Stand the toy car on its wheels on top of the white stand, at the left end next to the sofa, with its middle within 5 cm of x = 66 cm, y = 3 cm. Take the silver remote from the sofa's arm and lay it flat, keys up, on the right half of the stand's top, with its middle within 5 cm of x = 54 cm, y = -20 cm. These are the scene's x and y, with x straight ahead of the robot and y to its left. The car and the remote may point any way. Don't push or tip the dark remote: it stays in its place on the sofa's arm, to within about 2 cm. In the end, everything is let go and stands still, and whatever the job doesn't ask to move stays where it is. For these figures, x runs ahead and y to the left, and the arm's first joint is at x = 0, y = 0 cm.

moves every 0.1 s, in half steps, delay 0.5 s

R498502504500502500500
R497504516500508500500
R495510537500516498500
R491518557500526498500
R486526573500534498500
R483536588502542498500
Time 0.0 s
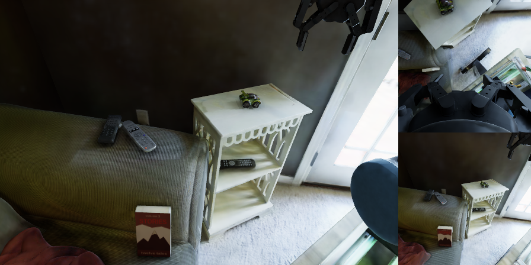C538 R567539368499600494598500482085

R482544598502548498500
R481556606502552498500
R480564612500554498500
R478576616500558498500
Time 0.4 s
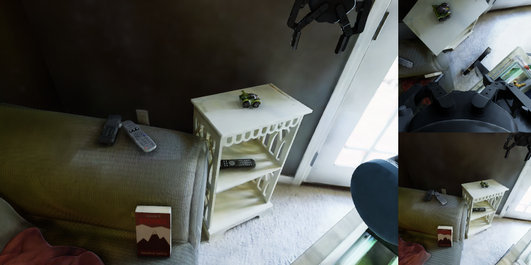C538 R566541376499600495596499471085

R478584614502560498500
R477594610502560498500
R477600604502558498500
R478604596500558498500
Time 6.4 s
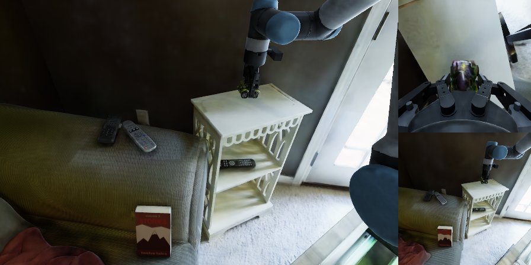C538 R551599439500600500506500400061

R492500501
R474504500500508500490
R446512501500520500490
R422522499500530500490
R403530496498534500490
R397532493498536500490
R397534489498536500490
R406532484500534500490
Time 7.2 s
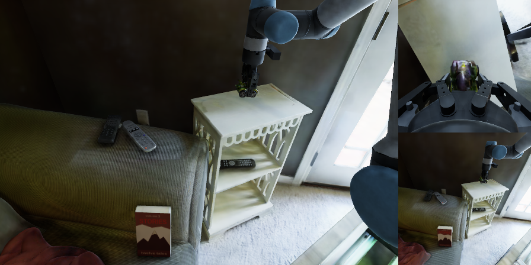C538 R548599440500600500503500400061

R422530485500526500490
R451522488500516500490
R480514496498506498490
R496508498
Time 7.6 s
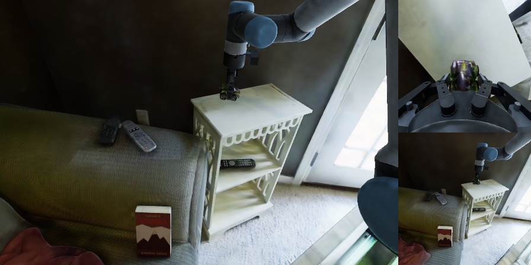C538 R530603439500600500482500402061

R500508500
R500508498
R500508498
R502504500
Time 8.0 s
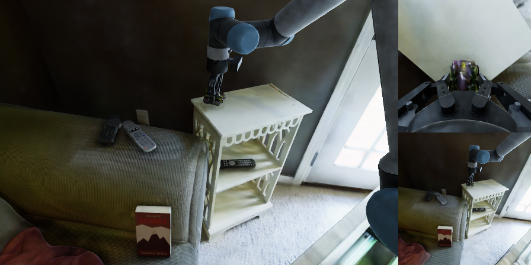C538 R518606437500600500467500406061

R502504500
hold
R500508500
R500514500
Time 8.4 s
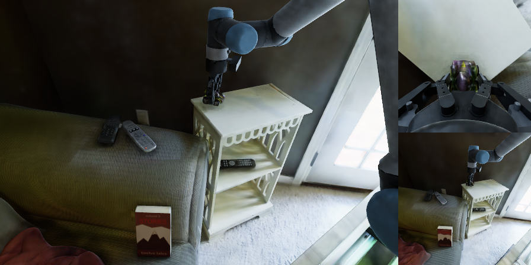C538 R517607437500600500467500406061

R500516500
R502512500
R502508498
R502506498
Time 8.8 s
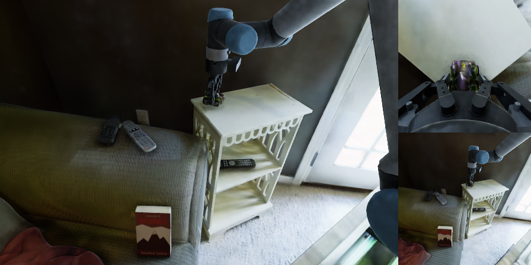C538 R517607437500600500467500406061

R502504498500502500524
R502502500500500500524
R502502500500500500524
R500500500500500500517
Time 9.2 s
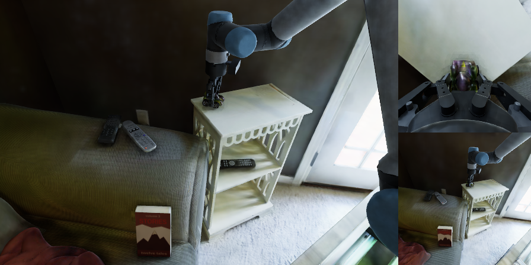C538 R517609437500600500467500406061

R500478500500502500505
R500458500
R492430495
R481416492
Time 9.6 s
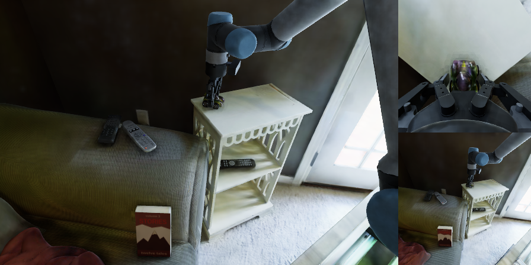C538 R517610437500600500467500406080

R464410483
R454416478
R466446483
R483472493
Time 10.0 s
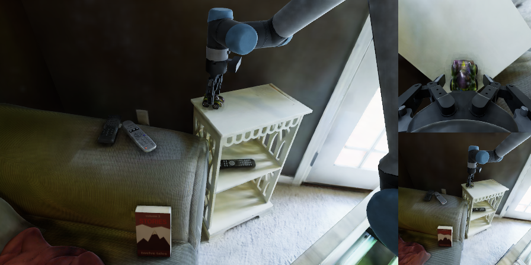C538 R517604436500600499466499406085

R498490500
R498490502
R498490502
R498492502
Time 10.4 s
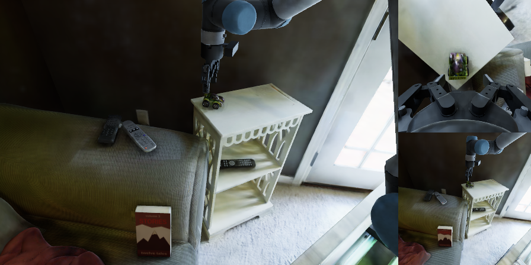C538 R512592433501600499466499406085

R498494500
R498496500
hold
hold
R492502497
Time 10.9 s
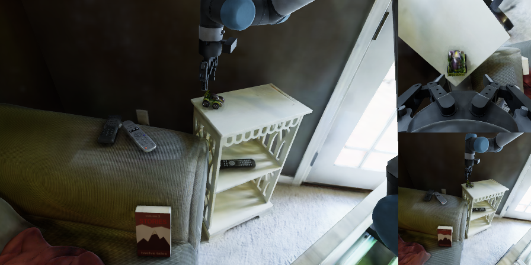C538 R511590433500600500466500406085

R467508491500506500500
R434520478500514500500
R401534464500522500500
R377546448500526500500
R358554434500530500500
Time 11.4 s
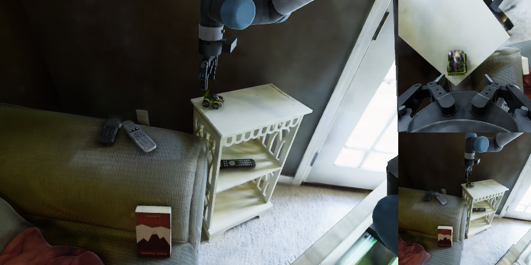C538 R510590432500600500466500406085

R351560421500532500500
R352564410498534500500
R359564404498532500500
R373560405498530500500
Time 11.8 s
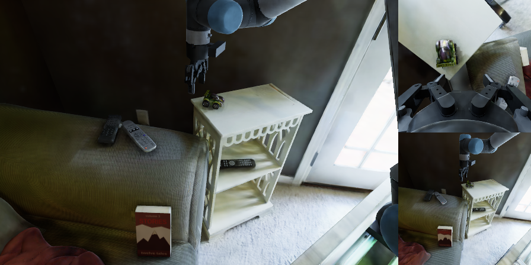C538 R495594427500600500456500410085

R394554411500526500500
R420546429500520498500
R452532452500512498500
R480520478
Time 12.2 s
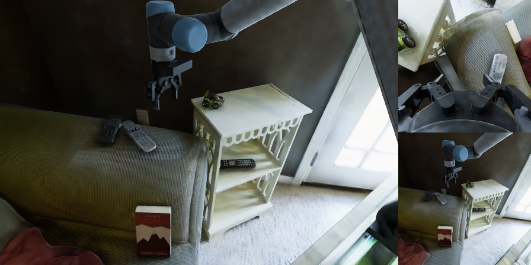C538 R471603413500600500440500420085

R497512494
R500512498
R502510498
R502510498
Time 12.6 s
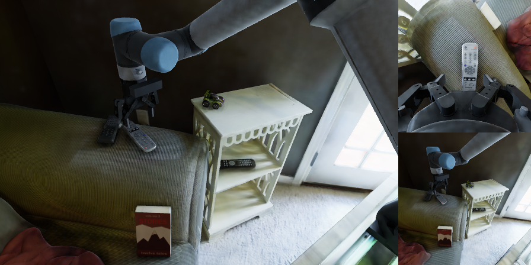C538 R451611398500600500428500431085

R502510500
R500508500
hold
hold
hold
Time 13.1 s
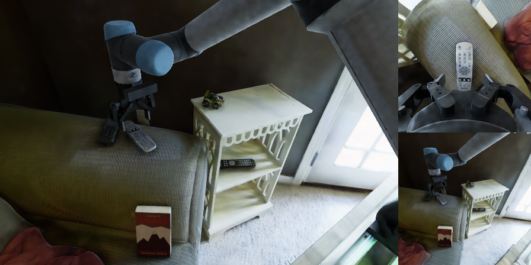C538 R451611397500600500428500431085

hold
R500510502501500506477
R498520502501498510477
R498526500499498512478
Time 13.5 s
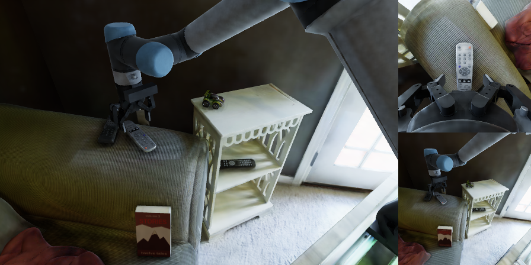C538 R451612397500600500428500431085

R498524500499498512493
R500526500499500506500
R500528500
R500528500
R500524500
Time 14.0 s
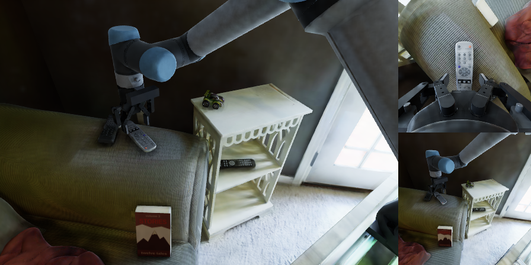C538 R451615397496600500428498431065

R500518500
R500514498
R500506498
hold
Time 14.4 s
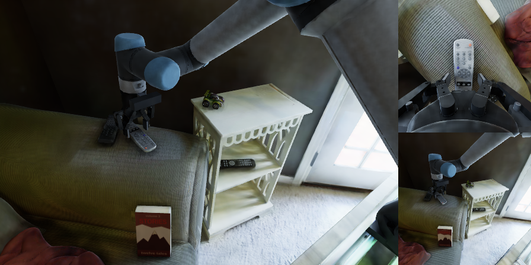C538 R450619397493600500428495430062

R502500498500500500460
R502500498500500500460
R500500498500500500460
R500498500500500500460
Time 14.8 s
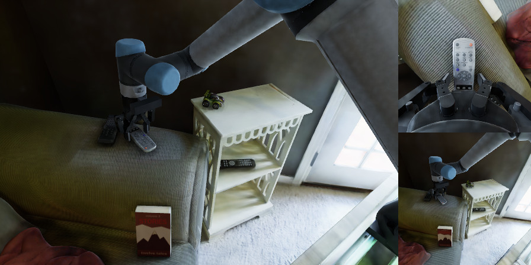C538 R450622397493600500428495430062

R500498500500500500460
R500498500500500500460
R500498500500500500460
hold
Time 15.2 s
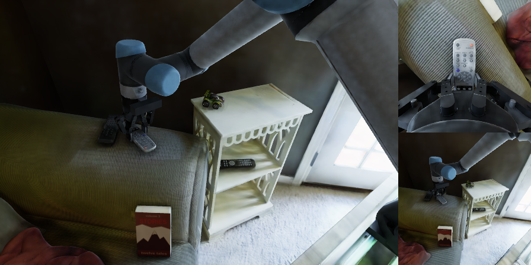C538 R450622397493600500428495430044

hold
hold
hold
R500476500
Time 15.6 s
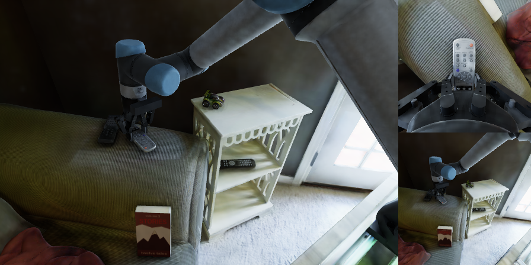C538 R450622397493600500428495430044

R500454500
R517418507
R533398513
R558388523
R569394526
R577398528
R575398528
R577400528
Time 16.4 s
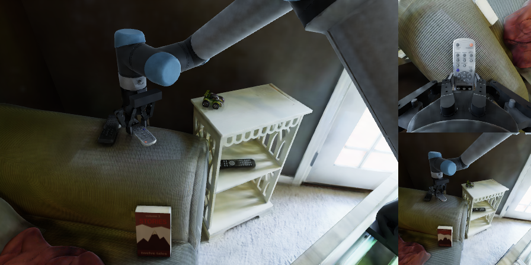C538 R453610398493600500428495430044

R577400528
R576400526
R577400528
R548438518
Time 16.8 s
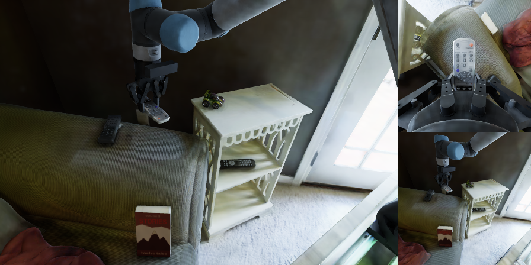C538 R464594402493600500428495430044

R521474508
hold
hold
R519510516
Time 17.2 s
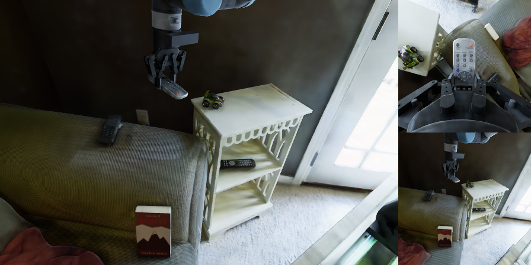C538 R478575407493600500428495430044

R574534562502506498490
R653566617502512496490
R730594653501520494490
R668570604500514496490
R699578593500516496490
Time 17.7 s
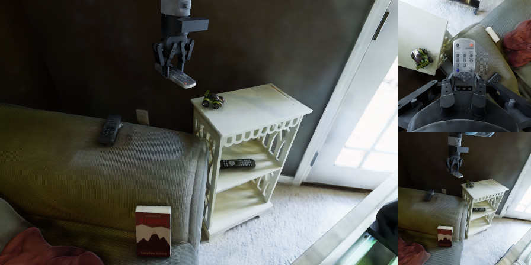C538 R482570408493600500428495430044

R742592583500518496490
R715580570500516496490
R702572543498516496490
R705570522497514494490
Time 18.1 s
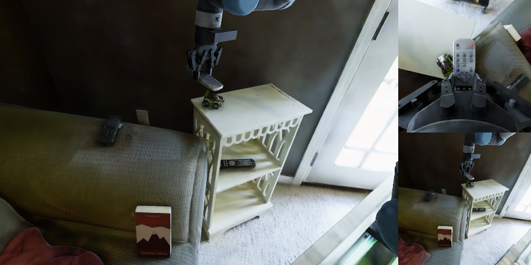C538 R510581428495600501423497436044

R740580515495518494490
R652552499498510496490
R568526496498506498490
R516510499
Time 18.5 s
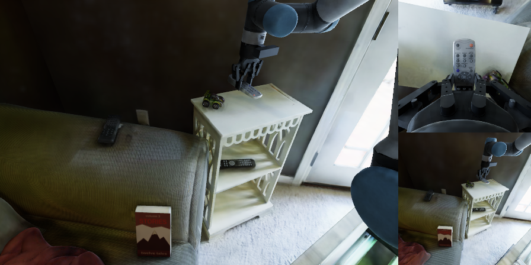C538 R549595442497600502417499444044

R502504500
R502504500
R502504500
R502504500
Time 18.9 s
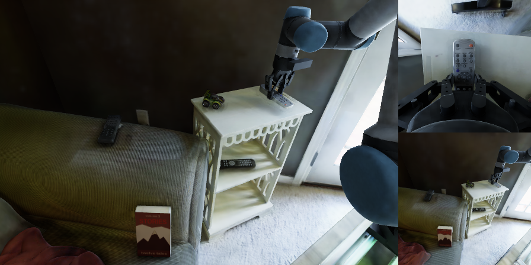C538 R580605444500600500413500451044

hold
hold
R500510500
R500518500
R500520500
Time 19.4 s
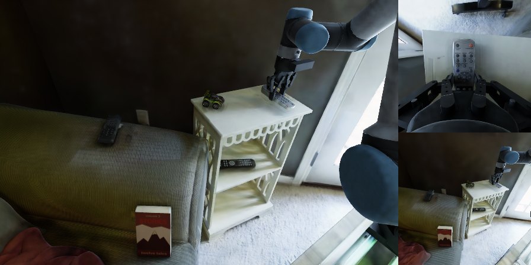C538 R581606443500600500412500452044

R500514500
R500508500
R500506498
R500504498500500500540
R500502498500500500540
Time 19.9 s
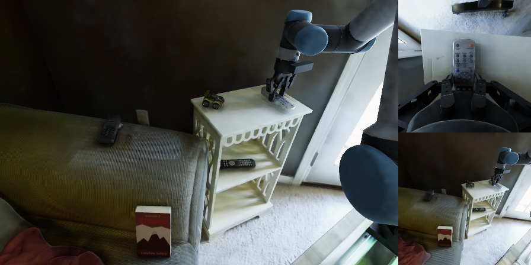C538 R581608444500600500412500452044

R500502498500500500540
R500502498500500500534
R500480500500500500522
R500456500500500500510
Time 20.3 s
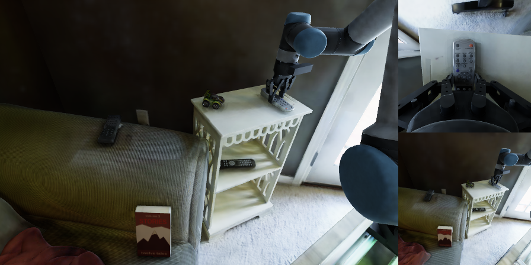C538 R581609444500600500412500452044

R500412500
R500384502
R500412502
R500460502
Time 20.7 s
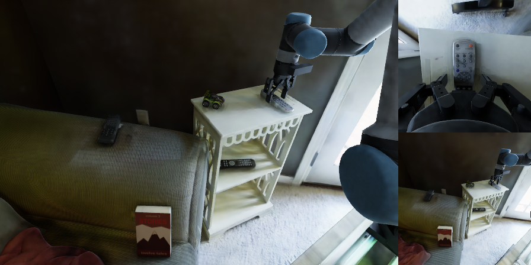C538 R581609443500600500412500452080

R500494502
R500494502
R500494502
R500496502
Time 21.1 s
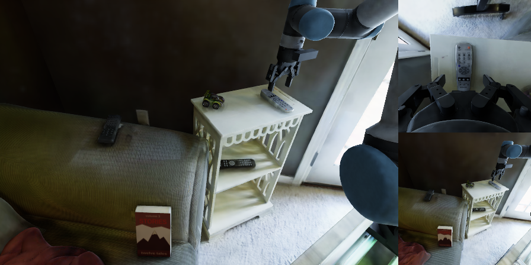C538 R581595443500600499412500452085

hold
hold
hold
hold
hold
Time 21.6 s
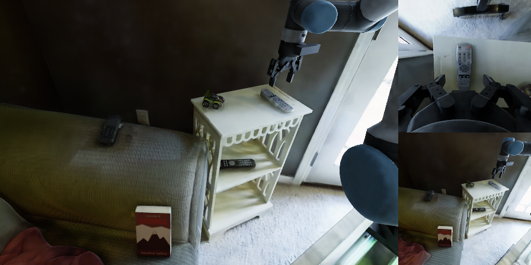C538 R581592443500600500412500452085

hold
hold
hold
hold
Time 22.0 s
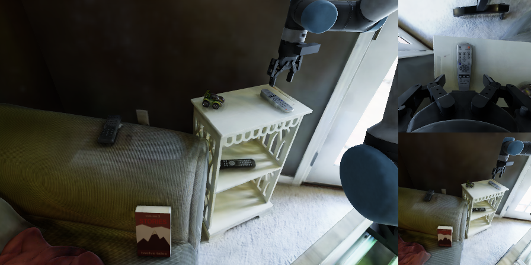C538 R581592443500600500412500452085

hold
hold
hold
hold
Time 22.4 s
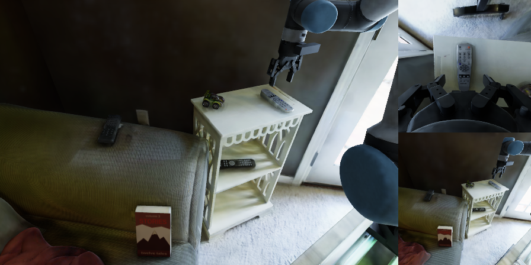C538 R581592443500600500412500452085

hold
